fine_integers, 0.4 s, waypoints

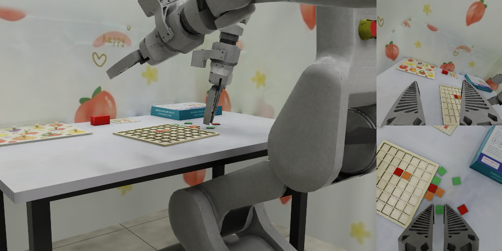R 509 -106 29, 18 12 -98, 57 -82 1, 28. L 369 240 207, 94 -4 -34, 8 -94 34, 119. Camera -440 707 230, 78 -60 -18, -61 -79 1
50862,-10618,2891,-29203,-9233,-3274,2833,36873,23998,20690,23622,3914,16422,11857

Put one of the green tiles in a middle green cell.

50849,-10802,1584,-29052,-9341,-3269,2908,36873,23998,20690,23622,3914,16422,11857
